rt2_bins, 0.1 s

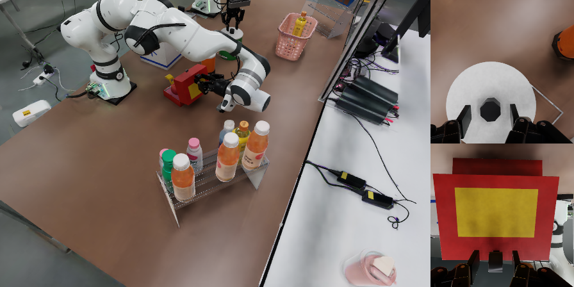R 423 -385 168, -97 19 -17, -20 -98 -1, 45. L 355 104 169, 11 -9 -99, -61 -79 0, 54. Camera 867 -1152 877, -24 54 -81, 88 47 5

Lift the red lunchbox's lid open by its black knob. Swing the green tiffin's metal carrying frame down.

0 128 128 128 128 128 128 122 128 128 128 128 128 128 98
